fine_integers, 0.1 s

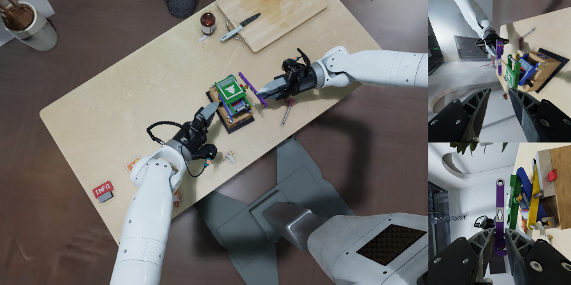R 452 -46 187, 21 98 -2, -18 2 -98, 14. L 482 97 224, 38 -86 -33, -13 31 -94, 32. Camera 304 207 903, 14 -9 -99, -52 -85 0
45216,-4634,18696,-15622,3140,-254,1441,48248,9708,22379,-4886,23391,-16525,3250

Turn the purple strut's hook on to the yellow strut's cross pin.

45899,-5866,17264,-15837,3742,-285,0,49116,10294,22023,-4982,23763,-16100,3362
